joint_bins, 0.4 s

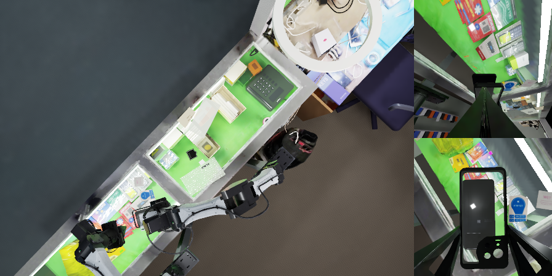R joints 65 128 102 -37 2 5, 238 171 53, 22 39 -89, 86 -51 -1, 79. L joints 6 105 80 -74 12 -54, 300 303 88, -13 -23 -97, 87 -50 0, 0. Camera 269 -172 1321, 3 -3 -100, -72 -69 0

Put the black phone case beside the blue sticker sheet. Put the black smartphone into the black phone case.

130 128 116 143 129 127 162 128 128 128 128 128 128 0
